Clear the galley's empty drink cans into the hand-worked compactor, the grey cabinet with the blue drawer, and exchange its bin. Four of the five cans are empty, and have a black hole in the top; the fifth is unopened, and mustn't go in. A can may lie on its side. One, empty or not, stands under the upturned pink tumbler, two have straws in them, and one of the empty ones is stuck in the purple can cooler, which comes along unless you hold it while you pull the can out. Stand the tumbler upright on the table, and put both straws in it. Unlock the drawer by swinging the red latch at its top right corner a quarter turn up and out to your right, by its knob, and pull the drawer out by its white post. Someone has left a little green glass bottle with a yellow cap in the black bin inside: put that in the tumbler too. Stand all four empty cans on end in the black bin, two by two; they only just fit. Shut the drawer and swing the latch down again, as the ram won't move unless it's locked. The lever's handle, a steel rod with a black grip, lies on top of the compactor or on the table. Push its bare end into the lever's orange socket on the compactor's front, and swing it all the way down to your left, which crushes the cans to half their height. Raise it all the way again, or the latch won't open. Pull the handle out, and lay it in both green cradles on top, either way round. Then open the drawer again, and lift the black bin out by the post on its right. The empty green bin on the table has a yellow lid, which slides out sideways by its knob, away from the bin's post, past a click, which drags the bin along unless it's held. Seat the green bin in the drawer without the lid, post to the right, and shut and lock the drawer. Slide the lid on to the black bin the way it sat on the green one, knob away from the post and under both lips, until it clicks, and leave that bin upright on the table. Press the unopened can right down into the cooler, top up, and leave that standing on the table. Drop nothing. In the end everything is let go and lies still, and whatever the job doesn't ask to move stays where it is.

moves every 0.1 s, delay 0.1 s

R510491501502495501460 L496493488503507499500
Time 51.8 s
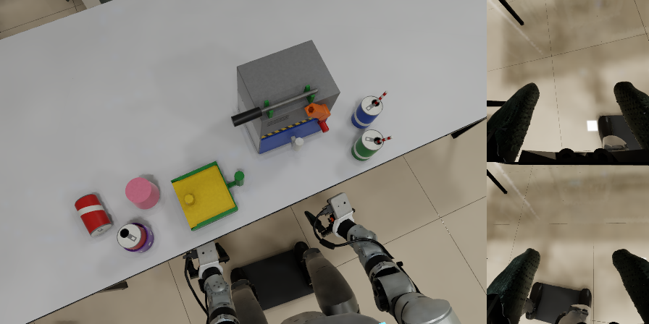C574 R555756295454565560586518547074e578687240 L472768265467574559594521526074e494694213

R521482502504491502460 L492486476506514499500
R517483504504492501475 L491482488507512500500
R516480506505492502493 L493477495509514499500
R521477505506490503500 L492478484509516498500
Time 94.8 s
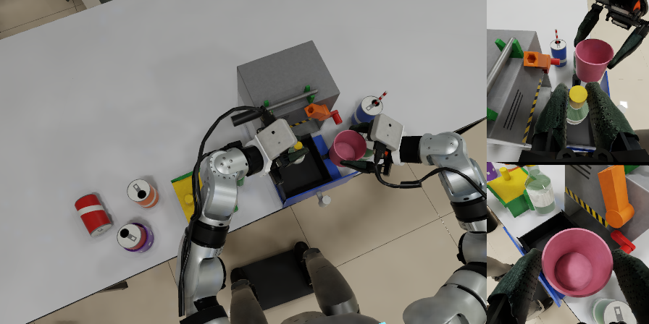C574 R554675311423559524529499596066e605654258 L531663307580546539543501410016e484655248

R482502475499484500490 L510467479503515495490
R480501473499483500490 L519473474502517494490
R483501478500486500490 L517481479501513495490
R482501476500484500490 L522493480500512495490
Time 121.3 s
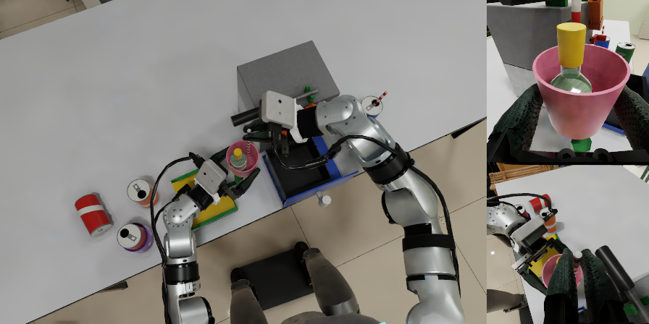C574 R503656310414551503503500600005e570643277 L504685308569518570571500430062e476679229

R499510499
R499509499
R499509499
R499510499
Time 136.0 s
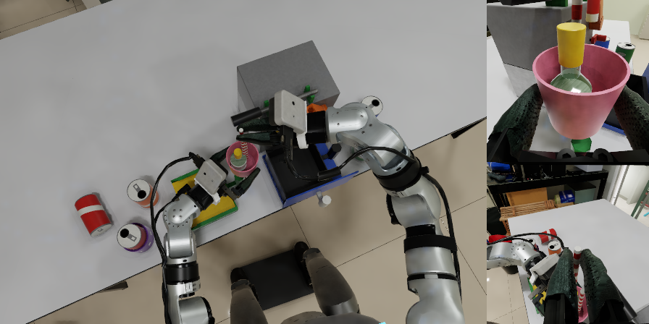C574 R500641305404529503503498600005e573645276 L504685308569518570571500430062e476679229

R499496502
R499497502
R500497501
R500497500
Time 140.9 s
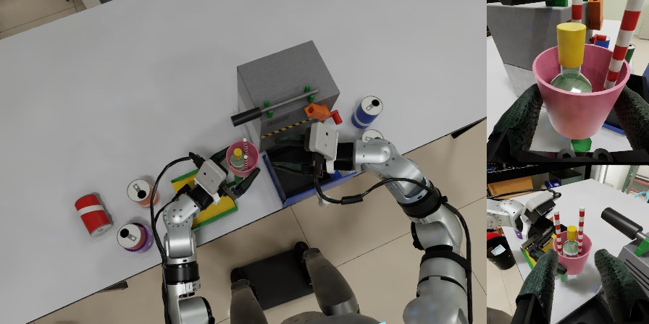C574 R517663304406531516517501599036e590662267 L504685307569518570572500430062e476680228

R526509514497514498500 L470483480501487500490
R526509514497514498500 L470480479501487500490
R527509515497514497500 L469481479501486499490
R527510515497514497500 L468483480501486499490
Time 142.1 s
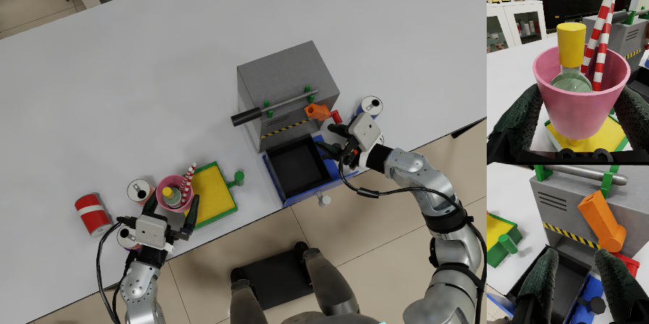C574 R544676319429544555563505577036e598666258 L470673287525518595597501474062e468682202

R529514514497514497500 L464499481499485500490
R530513515497515497500 L463501481499484500490
R532514516497516496500 L462504480499483500490
R530514515497515496500 L465505482499485500490
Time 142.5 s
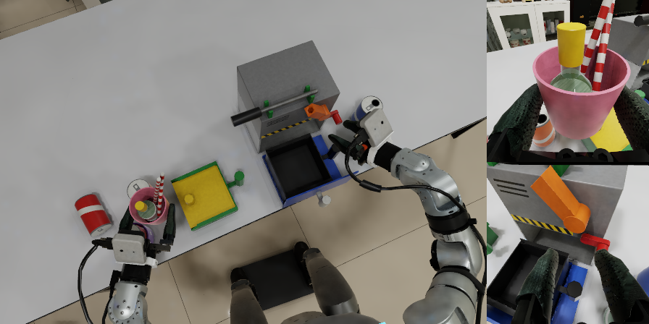C574 R554680324441548564575505566036e599667257 L458672280508518598600500492062e469682197

R531515514496515496500 L465509482499485499490
R532516514496516496500 L462513481499484499490
R531515513497515497500 L462514481499484500490
R530514513497515497500 L462516481498484501490
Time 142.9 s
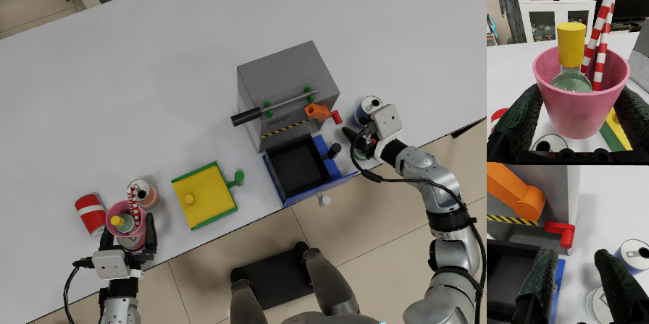C574 R563685328455553572586504551036e599668256 L447675275492517598600498509062e472684194

R531513514497515496500 L462518480498484501490
R530513514497515496500 L463520480498484500490
R530513514497514496500 L463522480498484501490
R530513514497514496500 L464525479498484501490
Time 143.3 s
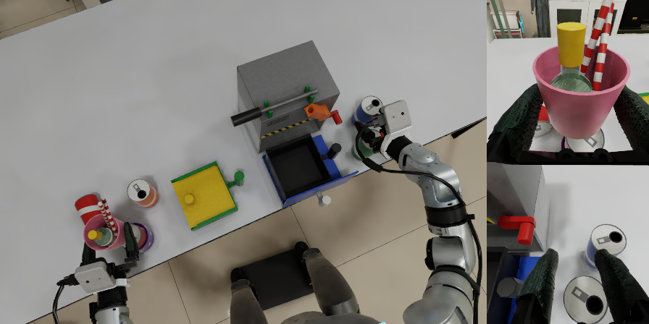C574 R573690333470557576593502536036e597669257 L435680269475517595596497526062e474685192

R530512514498515496500 L464527478498484501490
R520508509498510497500 L465528478498485501490
R511504504499505498500 L466529479498485502490
R505500501 L467531479498486502490
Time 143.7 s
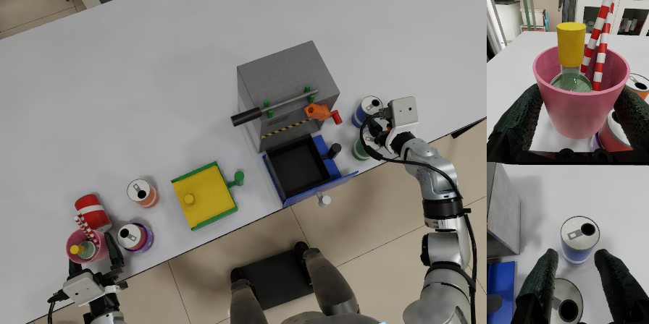C574 R580694337482561578598500522036e595669259 L424688264458517589590496543062e477687192

R503498501 L478521485498491502490
R502498501 L479520485497491502490
R502498501 L476524484498489502490
R502498501 L471529481498487502490
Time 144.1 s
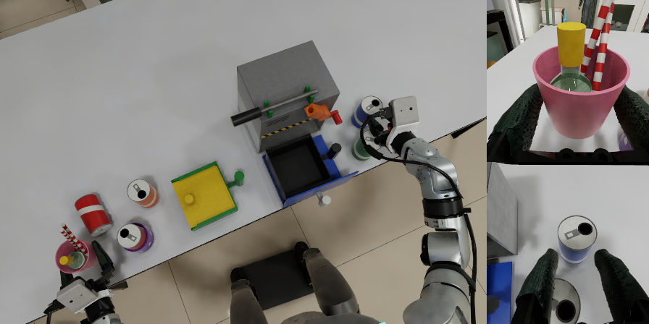C574 R581694337483561578598500521036e595668259 L415696259447517583584496554062e478688194

L480522484497491501490
L483521485497493501490
L484521487497493502490
L484522487497493502490
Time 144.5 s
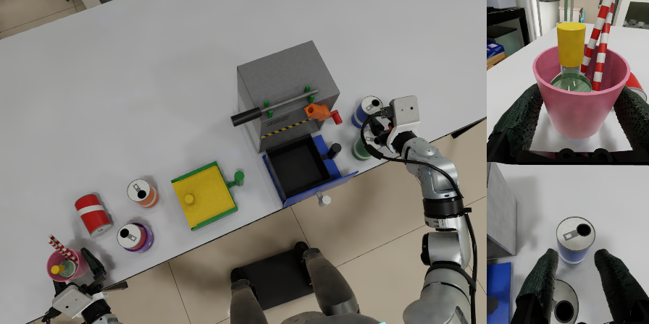C574 R581694337484560578598499521036e595668259 L407703255437517576576496564062e478689197

L487519488497494502490
L489516489497496501490
L492510491497498502490
L496509493497499502490
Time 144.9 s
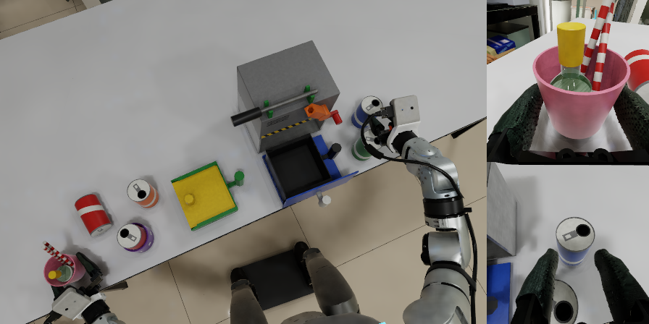C574 R581694337484560578598499521036e595668259 L403709253432517571571496570062e476688201

L499509496497500502490
L499509496497500502490
L499510496496501501490
L499509496496501502490
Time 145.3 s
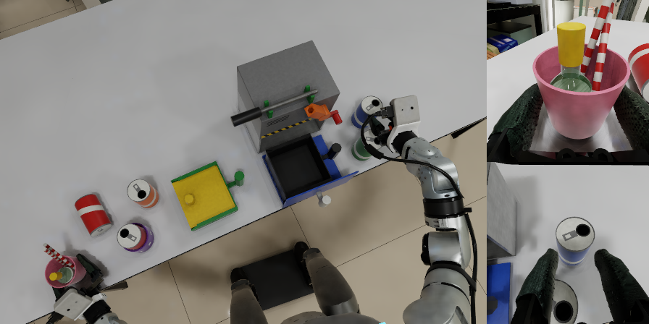C574 R581694337484560578598499521036e595668259 L403712252431517570570496571062e475688203

L499509496497501502490
L499507497497501502490
L499505496497501502490
L500504496496501501490
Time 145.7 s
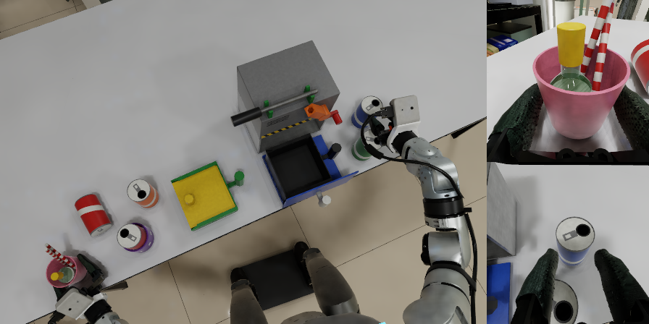C574 R581694337484560578598499521036e595668259 L402713252430516570570496571062e473686205

L501504496496501500490
L501504496496501500490
L501504497497501501490
L501504498
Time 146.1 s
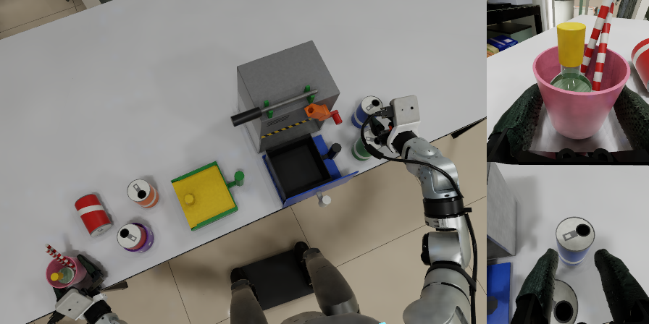C574 R581694337484560578598499521036e595668259 L402714252431516570571497571062e473686205

L501504498
L501503498
L501503499
L501503499
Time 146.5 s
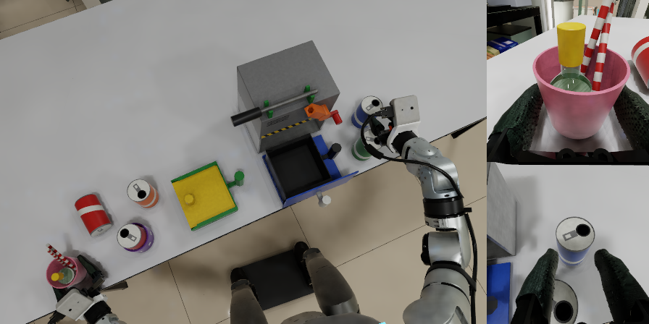C574 R581694337484560578598499521036e595668259 L402714252431516570571499570062e473686205

L501503499
L500503499
L500502499
L500502499
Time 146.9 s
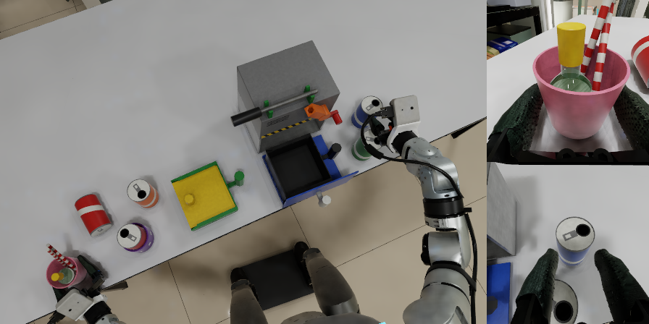C574 R581694337484560578598499521036e595668259 L402714252431516571571499570062e473686205

L501502500
L500502499
L501502499
L501502499
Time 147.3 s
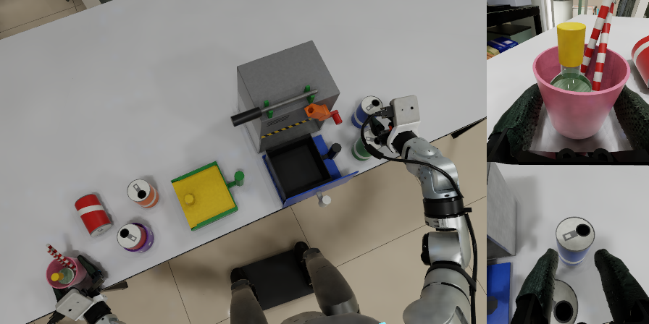C574 R581694337484560578598499521036e595668259 L402714251431516570571499570062e473686205

hold
hold
hold
hold
R500500500500500500538 L500502500500500499514
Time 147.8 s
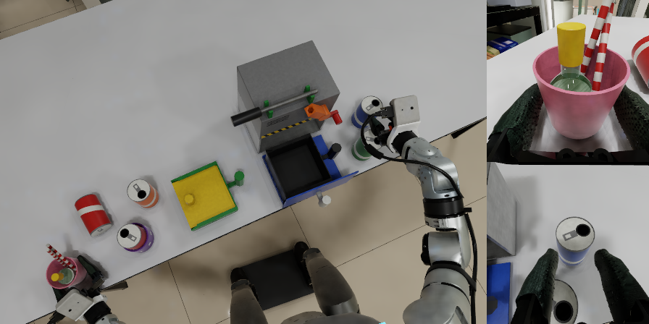C574 R581694337484560578598499521036e595668259 L402714251431516570571499570062e473686204

R500500500500500500538 L500501500500500499513
R500500500500500500523 L500501500500500499511
R500500500500500500505 L498490503501501503500
R500500500 L497491503501501503500
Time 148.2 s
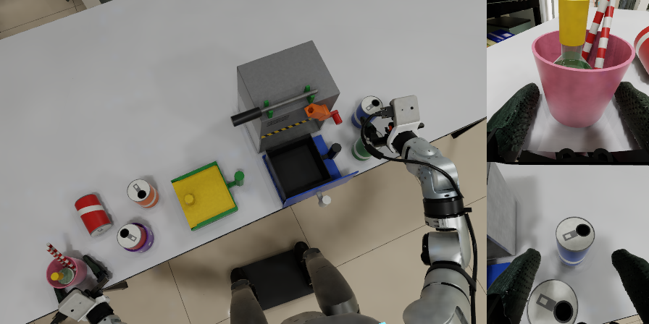C574 R581694337484560578598499521073e595668259 L403717251431520570571498570074e473686204

L498492502
L499496501
R498506508 L499497501
R496511515
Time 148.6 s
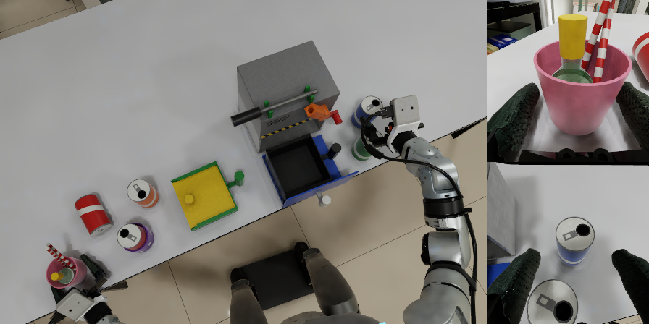C574 R581694338484561578598499521073e595668260 L402715251431518570571499570074e473686204

R497514517
R498512509
R499511507500499500500
R497509508
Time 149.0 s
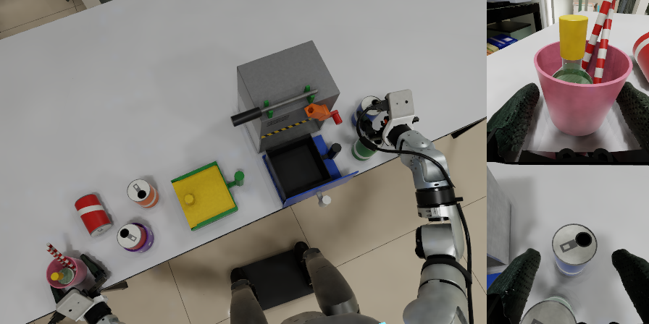C574 R581697342484560578598499520073e592667263 L402715251431518570571499570074e473686204

R496508509
R496508508
R497507507
R497507506
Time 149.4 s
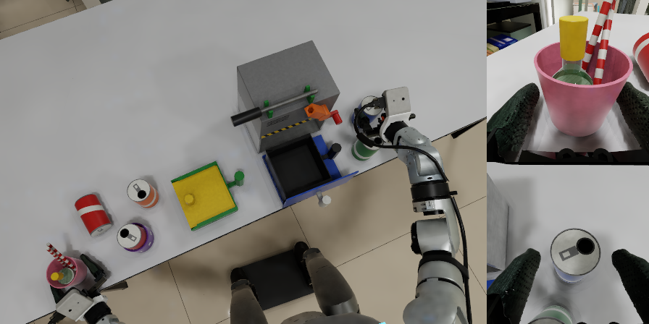C574 R580699345484560578598499521073e590665265 L402715251431518570571499570074e473686204

R497507506
R496506505
R496504502
R497503500
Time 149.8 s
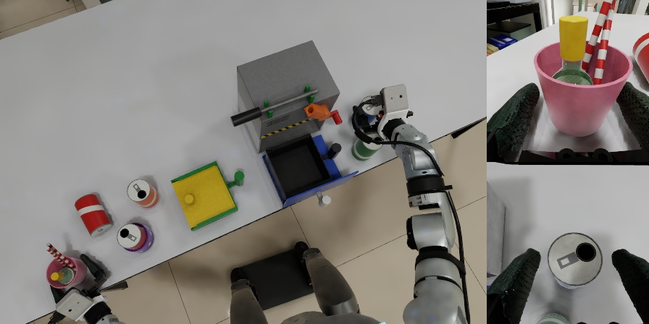C574 R580701347484560578598499521073e587664267 L402715251431518570571499570074e473686204

R496501500
R496501500
R496501500
R497501500
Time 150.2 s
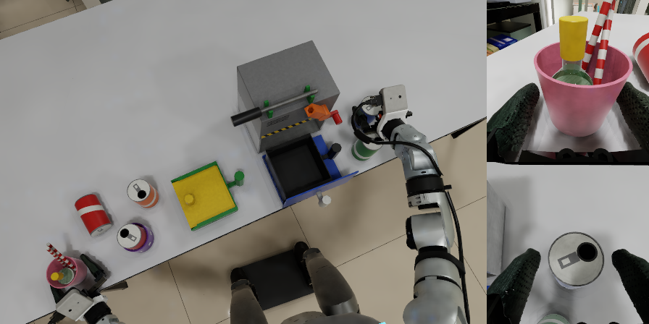C574 R580701347484560578598499521073e587664267 L402715251431518570571499570074e473686204

hold
hold
hold
hold
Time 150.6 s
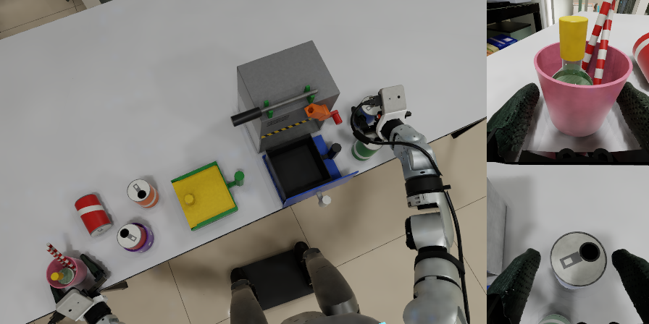C574 R580701347483560578598499521073e587664267 L402715251431518570571499570074e473686204

R500500500500500501460
R500499500500500501460
R500499500500500501460
R500499500500500500460
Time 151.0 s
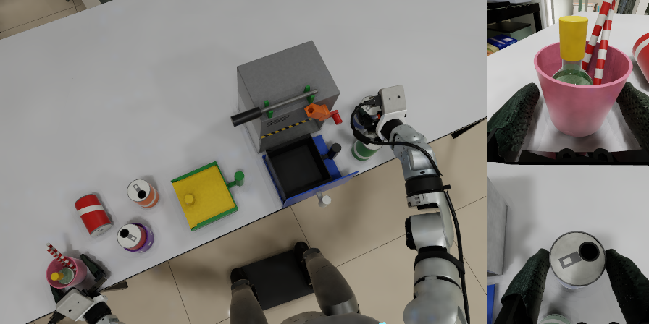C574 R579702347483560578598499522052e587664267 L402715251431518570571499570074e473686204

R500499500500500500460
R500499500500500500460
hold
hold
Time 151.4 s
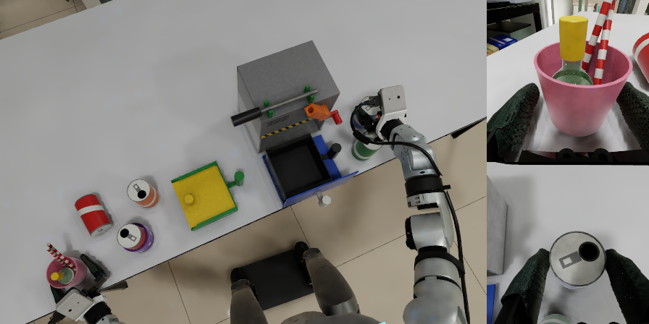C574 R579702347483560578598499522052e587664267 L402715251431518570571499570074e474687204

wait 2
R500489500 L511497490
R500478500 L521494480
R499473499 L525487477
R494471493500495500490 L519480485502502501500
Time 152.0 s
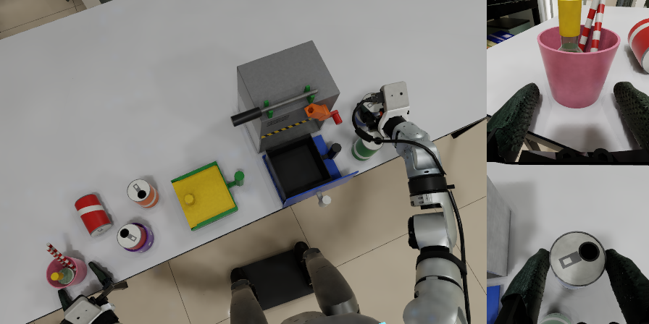C574 R579697347483560578598499522052e589663267 L408716246432520570572500569074e479689197

R487467488500490500490 L516481490500505499500
R485466485500487500490 L514483493498506498500
R483469482499486500490 L512485497496508497500
R483469481499486500490 L509483500495509497500
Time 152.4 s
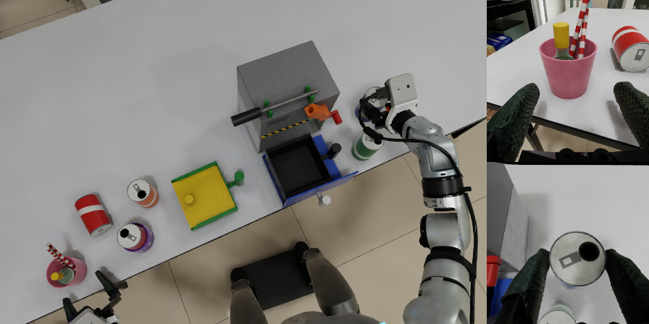C574 R576684344475559577594497533052e593660266 L414710243437522574576502565074e484690188

R483471482499486500490 L508484501495510497500
R482471479499484500490 L513482504493512495500
R479468476500481501490 L517479506492514495500
R480474474499481501490 L522475511493514496500
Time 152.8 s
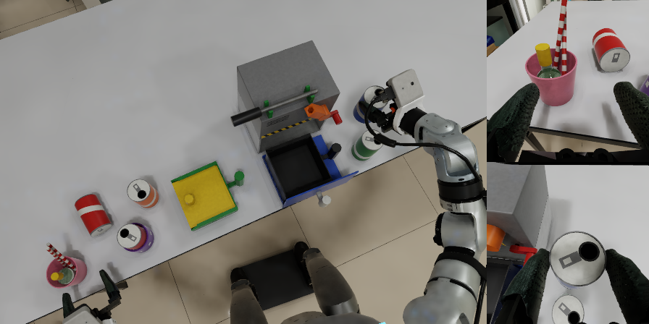C574 R570672338462559571587496550052e597655266 L417704245449531581585504552074e481686183

R481482475499482501490 L525475513495513497500
R485489480499486501490 L522479511496511497500
R486495481499487501490 L521483516496510498500
R486499481499486501490 L521486521495510498500
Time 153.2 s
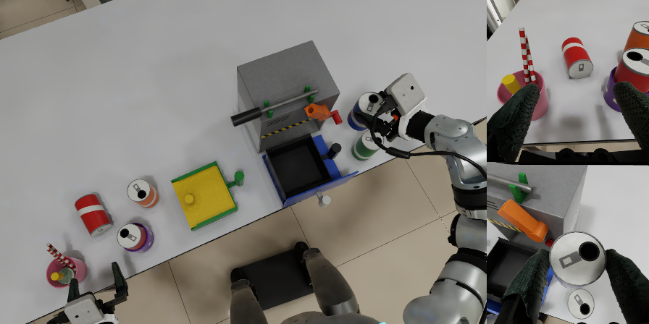C574 R564665330448559561574496567052e601650264 L426696251465538586593505536074e476681180

R487500481499487501490 L521488523495510498500
R483503481499487501490 L518493526494510497500
R479506480499486501490 L516498529494510496500
R479506482499487501490 L513501528494509496500
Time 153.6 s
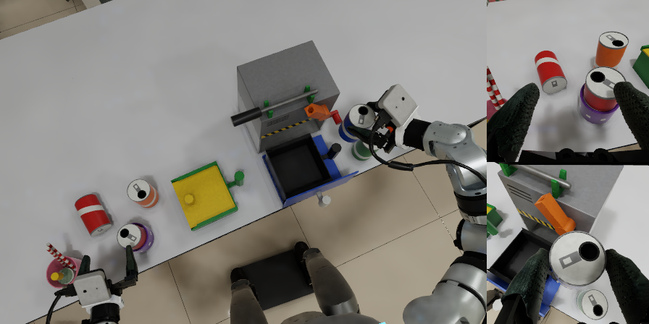C574 R558666323438560551562497578052e602650263 L434691261479543588598506520074e470678185

R476509482499487502490 L511507528492508496500
R473512482499487502490 L511509530492509496500
R473512482499487501490 L509510529492508496500
R484508489499492501490 L504510516493504496500
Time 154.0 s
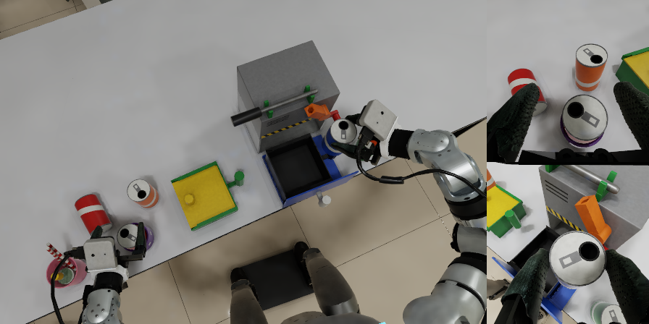C574 R549669316430560539547498588052e602652263 L439690274493549587600504506074e463675195

R487507492499494500490 L502509512494503497500
R486506494499495501490 L501506512495503498500
R485507493499495501490 L501504514497503498500
R489505495500496501490 L499504511497502499500
